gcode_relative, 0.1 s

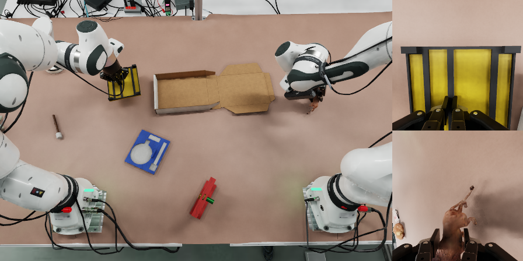R 421 -542 59, -27 -65 -71, 28 65 -71, 39. L 510 389 80, -2 -1 -100, 21 -98 0, 9. Camera -91 14 1037, 34 1 -94, 0 -100 -1

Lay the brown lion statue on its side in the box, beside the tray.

T1 G91 G1 X0.0 Y0.0 Z0.0 A0.0 B0.0 C0.0 S0.1
T2 G91 G1 X-0.8 Y-12.3 Z1.7 A-0.1 B0.0 C-0.2 S0.3
